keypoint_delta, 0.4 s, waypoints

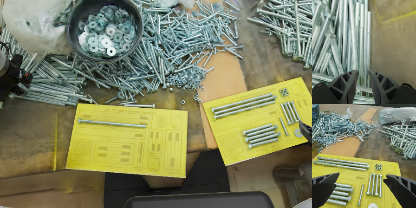R 441 649 179, -32 57 75, 92 1 39, 79. L -427 735 306, 0 100 0, -19 0 -98, 17. Camera 804, 0 94 33, 100 0 0

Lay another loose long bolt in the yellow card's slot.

L502543500502501505500501496
